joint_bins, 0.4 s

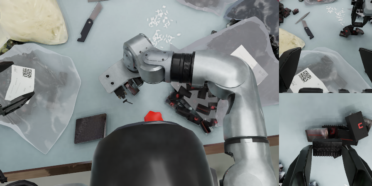R joints -94 -22 80 10 14 43 69, 257 25 48, -11 12 -99, 89 46 -4, 38. L joints -3 74 22 18 -47 8 -84, 250 276 160, 48 -78 -39, -85 -53 2, 82. Camera 109 18 698, 16 -1 -99, -9 -100 0

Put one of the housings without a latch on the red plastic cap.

133 108 133 47 130 171 114 79 128 128 128 128 128 128 128 255
